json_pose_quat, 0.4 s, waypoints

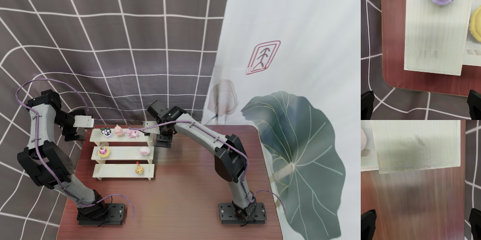R 313 44 172, 20 26 -94, 98 -7 19, 89. L 326 401 205, 15 -25 -96, -99 -6 -14, 89. Camera -122 -48 994, 53 1 -85, 0 -100 -1
{"right": {"position": [0.313, 0.044, 0.172], "rotation": [0.023, -0.714, -0.680, -0.165], "gripper": 0.089}, "left": {"position": [0.326, 0.401, 0.205], "rotation": [0.038, 0.716, -0.683, 0.140], "gripper": 0.089}}

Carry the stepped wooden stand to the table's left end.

{"right": {"position": [0.317, 0.045, 0.187], "rotation": [0.022, -0.710, -0.679, -0.184], "gripper": 0.090}, "left": {"position": [0.318, 0.397, 0.208], "rotation": [0.048, 0.717, -0.682, 0.136]}}
